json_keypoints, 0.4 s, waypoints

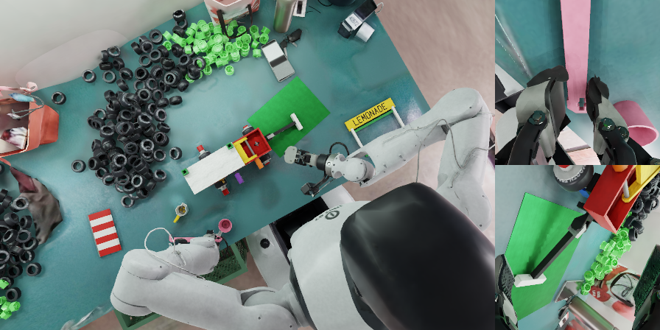R 292 -51 111, 56 56 -62, 36 51 78, 110. L 156 365 22, 0 0 -100, 88 -47 0, 15. Camera 296 130 1265, 4 -2 -100, -48 -88 0
{"right": {"points": [225.3, -117.7, 185.4, 268.8, -84.4, 60.4, 315.1, -17.7, 161.8]}, "left": {"points": [155.5, 364.4, 141.8, 171.2, 356.5, 21.8, 140.1, 373.1, 21.8]}}

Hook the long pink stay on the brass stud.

{"right": {"points": [225.4, -117.6, 185.5, 268.9, -84.3, 60.6, 315.3, -17.8, 161.9]}, "left": {"points": [156.0, 364.3, 167.9, 165.2, 359.9, 47.9, 147.5, 369.3, 47.9]}}
